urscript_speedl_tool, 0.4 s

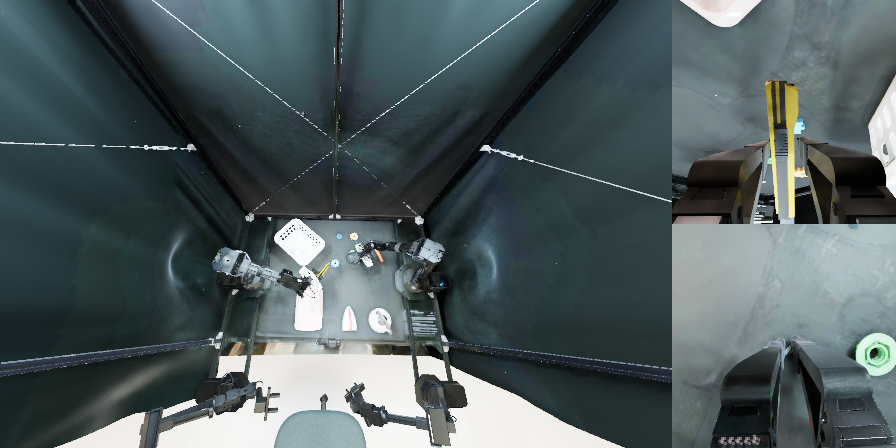R 148 1240 353, -39 90 -19, -44 0 90, 4. L -68 1152 260, 41 82 40, -70 0 71, 20. Camera 1259, 1 89 45, 100 -2 0

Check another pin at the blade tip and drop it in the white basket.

speedl(in_tool([-0.002, 0.001, -0.050, 0.00, 0.01, 0.00]), a=5) # right
rq_move(255) # right
speedl(in_tool([0.000, 0.000, 0.000, 0.00, 0.00, 0.00]), a=5) # left
rq_move(255) # left
